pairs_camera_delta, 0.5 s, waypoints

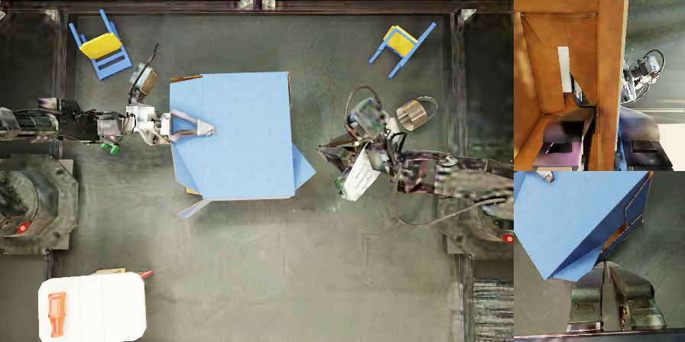R 117 -38 709, -67 -22 71, 59 -73 34, 0. L -86 -74 717, 100 -2 -1, -1 -11 -99, 3. Camera 848, -1 -10 -99

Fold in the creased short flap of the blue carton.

R: position x=-21 y=+18 z=-12 rotation rx=+13.2 ry=+2.4 rz=-3.4 | L: position x=+0 y=+0 z=+0 rotation rx=+0.0 ry=+0.0 rz=-0.1 grip=-3
